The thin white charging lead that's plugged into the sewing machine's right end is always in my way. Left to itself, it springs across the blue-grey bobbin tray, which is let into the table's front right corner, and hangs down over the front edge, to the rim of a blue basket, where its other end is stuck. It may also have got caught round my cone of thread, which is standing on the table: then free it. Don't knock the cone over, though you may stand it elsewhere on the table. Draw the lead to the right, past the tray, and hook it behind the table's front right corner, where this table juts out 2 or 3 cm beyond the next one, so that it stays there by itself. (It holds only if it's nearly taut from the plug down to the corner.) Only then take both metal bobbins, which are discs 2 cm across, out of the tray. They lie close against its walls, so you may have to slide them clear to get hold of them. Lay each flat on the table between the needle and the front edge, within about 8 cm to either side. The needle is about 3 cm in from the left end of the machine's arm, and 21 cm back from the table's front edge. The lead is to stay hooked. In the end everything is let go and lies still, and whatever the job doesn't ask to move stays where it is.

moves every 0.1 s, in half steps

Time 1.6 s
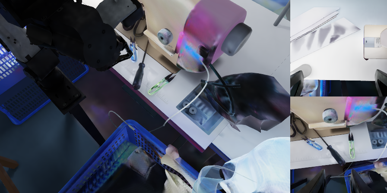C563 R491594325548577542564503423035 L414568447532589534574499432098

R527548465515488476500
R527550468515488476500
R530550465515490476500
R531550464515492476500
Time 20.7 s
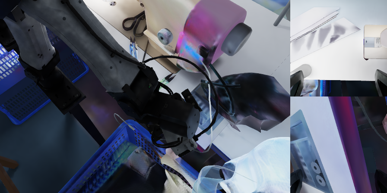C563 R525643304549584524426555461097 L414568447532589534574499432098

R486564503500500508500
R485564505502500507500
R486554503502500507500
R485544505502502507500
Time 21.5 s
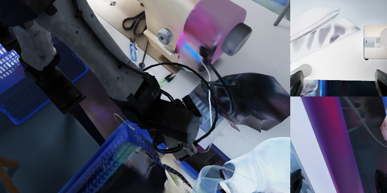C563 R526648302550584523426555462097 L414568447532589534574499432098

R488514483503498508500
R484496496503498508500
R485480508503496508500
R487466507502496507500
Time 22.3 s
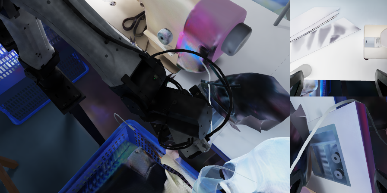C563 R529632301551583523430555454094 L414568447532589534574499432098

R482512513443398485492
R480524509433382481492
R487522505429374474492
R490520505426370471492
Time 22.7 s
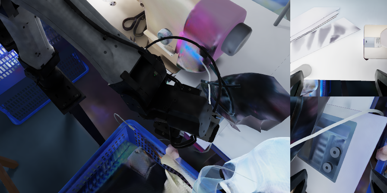C563 R528631302548585524472540413082 L414568447532589534574499432098

R493518504424368470492
R493518504424366470492
R493518504424366470492
R492518506424364470492
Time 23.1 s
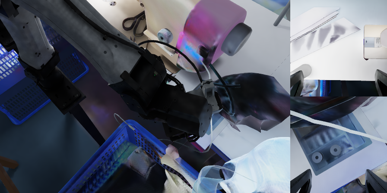C563 R528631302547585523535506407070 L414568447532589534574499432098

R503520508453396480492
R512522511479428494492
R517524511499456504492
R505532518509472508492
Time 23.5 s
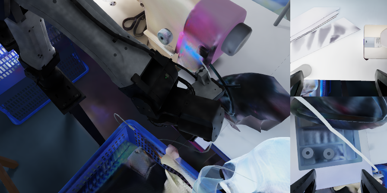C563 R533630300546585524565487425059 L414568447532589534574499432098

R495536526516480512492
R492534529519484515492
R501532525520486514492
R502532524520486514492
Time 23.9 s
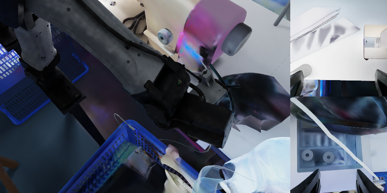C563 R535631301542585530569491428047 L414568447532589534574499432098

R499532527522488515492
R492532526517490514492
R487530526516492512492
R485530524513494510495
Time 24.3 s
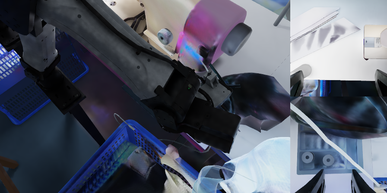C563 R536631302539585534571495430036 L414568447532589534574499432098

R488528522512494508500
R489528520512494508500
R489528520512494508500
R491526519510496507500
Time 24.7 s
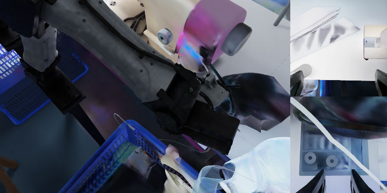C563 R535633303537585537572499431035 L414568447532589534574499432098

R493516513507498504500
R497504509
R497502506
R497504503
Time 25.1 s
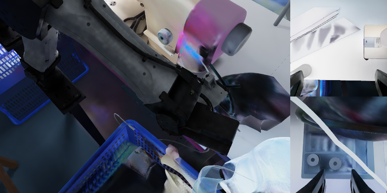C563 R535634304536585539573501431035 L414568447532589534574499432098

R497504500
R497504500
R497504500
R497504500
R497504500
R497504500
R497504500
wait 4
R506508508497500500500
R510516518496500502500
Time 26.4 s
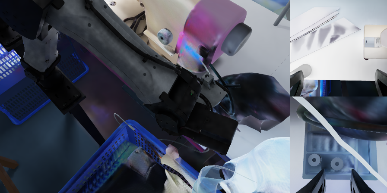C563 R534635305535585540573502432035 L414568447532589534574499432098

R515518522
R516514512496502502500
R513514495494506500500
R510516487494506500500
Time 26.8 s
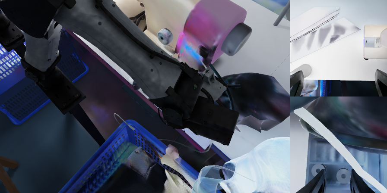C563 R535638309533585541574503433035 L414568447532589534574499432098

R508516486493506499500
R507518487494506500500
R505518489494504500500
R508518488496504499500
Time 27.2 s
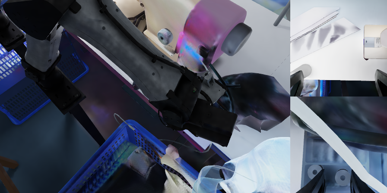C563 R535640309533585541574503433035 L414568447532589534574499432098

R507514490496504499500
R507508490494504497500
R508502488494504497500
R508500488494504497500
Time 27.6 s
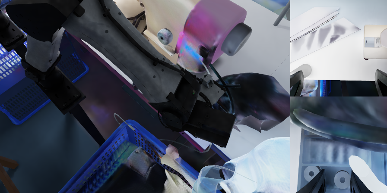C563 R535642309534585540574503433035 L414568447532589534574499432098

R505500489496504499500
R505500489496504499500
R504498490
R503500491
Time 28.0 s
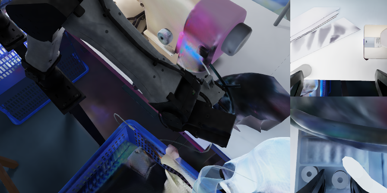C563 R536642309534585539573502432035 L414568447532589534574499432098

R501500493
R500498494
R500500497
R500500497497500500495
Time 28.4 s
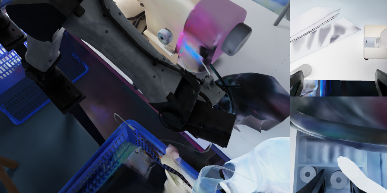C563 R536642308535585539573502432034 L414568447532589534574499432098

R500500497497500500495
R500500497499500501492
R499498499499500501492
R499498499499500501492
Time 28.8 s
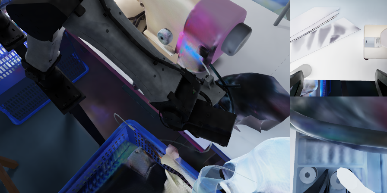C563 R536642308534586538573501432023 L414568447532589534574499432098

R500498500500500500492
R500498500500500500492
R499498499500500500492
R500498500500500500495
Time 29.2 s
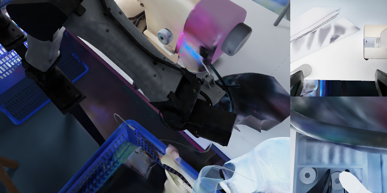C563 R536642308534586538573501432019 L414568447532589534574499432098

R500498500500500500495
R499474499500500500506
R497450497
R467424494
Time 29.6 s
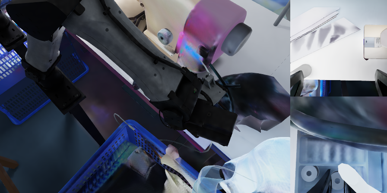C563 R535641308533587538573503431019 L414568447532589534574499432098

R440402493
R449414496501498493500
R459450500
R482486510504496501500
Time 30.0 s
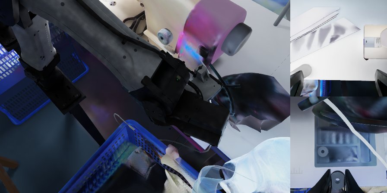C563 R529629305536586535571499430019 L414568447532589534574499432098

R489502517506494503500
R495498517506494500500
R498498514506496500500
R499498516504496498500
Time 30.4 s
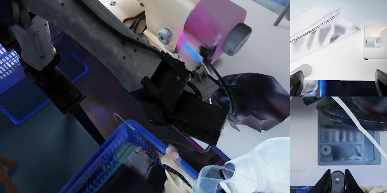C563 R528630305534587536572500430019 L414568447532589534574499432098

R500496514504496498500
R503496511
R504494507
R504494501
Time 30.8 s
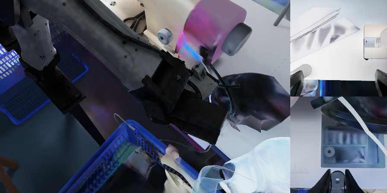C563 R528630307534586538573501431019 L414568447532589534574499432098

R503496500
R504496498
R503496497
R503496497
R503498497
R503498497
R503498497
R503498497
R503498497
R503498497
hold
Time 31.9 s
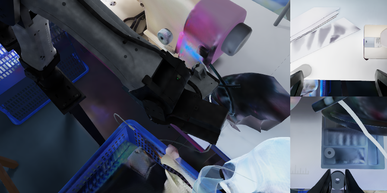C563 R528629307534586538573501432019 L414568447532589534574499432098

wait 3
R476490516499498501500
R453480532497494503500
R432472549496490504500
R422468556495488506500
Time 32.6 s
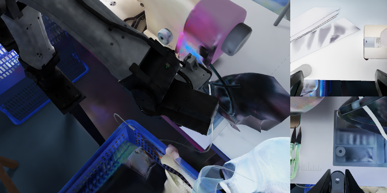C563 R523626311534586539575501434019 L414568447532589534574499432098

R421472557493488507500
R417482553492488512500
R415488555492488512500
R414492556492488512500
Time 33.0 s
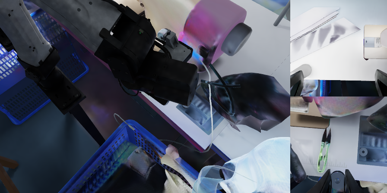C563 R512620320530587539579499439019 L414568447532589534574499432098

R415494558492488512500
R417498559492486512500
R418502560493484510500
R420508562493482510500
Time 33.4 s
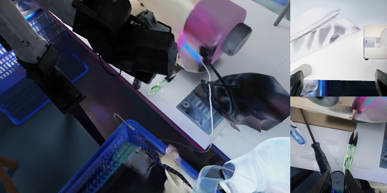C563 R502617331526588539584499446019 L414568447532589534574499432098

R421510563493482510500
R424512563493482510500
R425514562493484510500
R425516562493486510500
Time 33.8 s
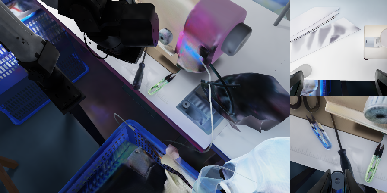C563 R492616343520589540591498459019 L414568447532589534574499432098

R427518560493488510500
R428518559493490510500
R431520556496490510500
R431524556496490510500
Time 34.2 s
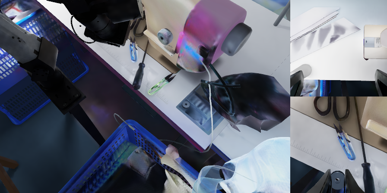C563 R481617355514590542596498471019 L414568447532589534574499432098

R434526556496492510500
R437526556496490507500
R442526555499492504500
R449528554500492503500
